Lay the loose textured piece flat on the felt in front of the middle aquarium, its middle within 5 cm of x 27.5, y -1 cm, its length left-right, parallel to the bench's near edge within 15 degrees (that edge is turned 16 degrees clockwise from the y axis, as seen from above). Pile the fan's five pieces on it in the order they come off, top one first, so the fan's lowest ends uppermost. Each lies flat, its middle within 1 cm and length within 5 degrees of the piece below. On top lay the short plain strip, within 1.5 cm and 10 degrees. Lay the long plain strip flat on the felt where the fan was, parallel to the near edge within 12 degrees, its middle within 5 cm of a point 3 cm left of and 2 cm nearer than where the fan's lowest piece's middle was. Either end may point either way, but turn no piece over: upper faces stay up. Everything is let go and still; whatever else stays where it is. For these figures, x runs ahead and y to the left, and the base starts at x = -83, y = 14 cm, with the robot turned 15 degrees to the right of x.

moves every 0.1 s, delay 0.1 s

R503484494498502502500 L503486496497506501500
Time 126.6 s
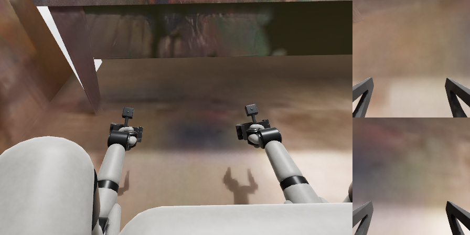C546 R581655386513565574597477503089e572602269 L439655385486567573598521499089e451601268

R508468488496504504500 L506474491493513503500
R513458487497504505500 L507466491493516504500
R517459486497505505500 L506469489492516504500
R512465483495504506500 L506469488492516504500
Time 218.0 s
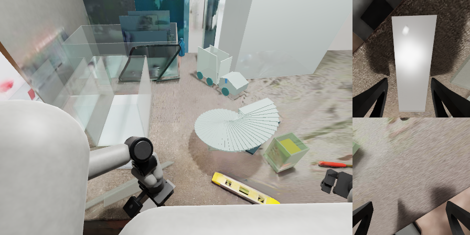C546 R625640307522591535585500448089e575607229 L482659308500600500425500567053e424568273

L500499502
hold
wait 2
L500502502
L500504504500501501500
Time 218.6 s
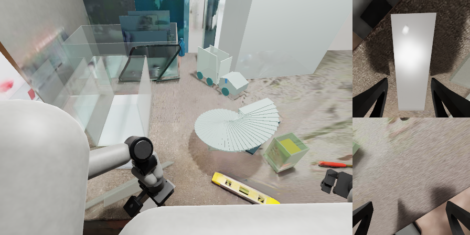C546 R625640307522591535585500448089e575607229 L482659309501600500425500566053e424568273

L501503504
L502503501
L500504500
L499504499
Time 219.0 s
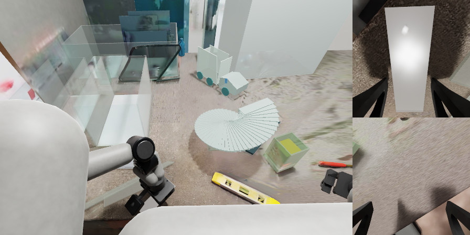C546 R625640307522591535585500448089e575607229 L482661311500600501426500567053e425569274

L500503498e501496503
L501502498e500495503
L501501499
L501501500
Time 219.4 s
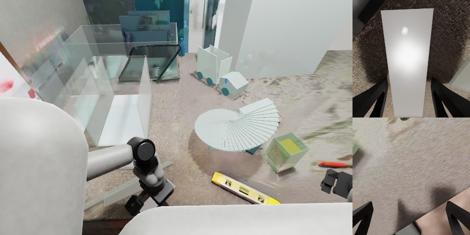C546 R625640307522591535585500448089e575607229 L482662311499600500426499567053e425568275

L501502498
L501502498
L500500500
hold
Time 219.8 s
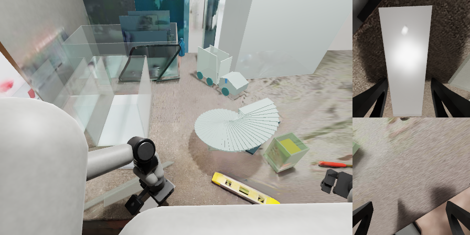C546 R625640307522591535585500448089e575607229 L482662311500600500426500567053e425568275

hold
hold
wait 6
L500500500500500500474
L500500499500500500474
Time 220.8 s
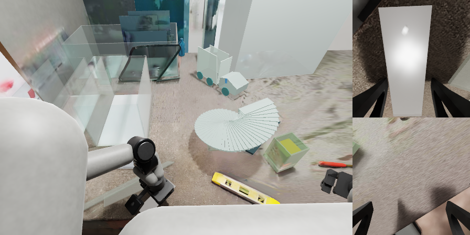C546 R625640307522591535585500448089e575607229 L482662311500600500426500567048e426568275

L500500499500500500485
L500499499500500500486
L500499499500500500486
hold
L501496499
L500494499
